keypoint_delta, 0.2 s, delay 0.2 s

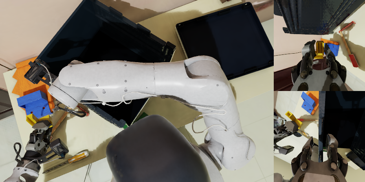R -236 793 156, -34 93 13, 53 8 84, 43. L -337 908 41, 16 44 89, 24 85 -46, 27. Camera 1166, 0 98 19, 100 0 0

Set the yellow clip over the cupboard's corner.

R481451513468478481482505476 L502477512483433535515475500
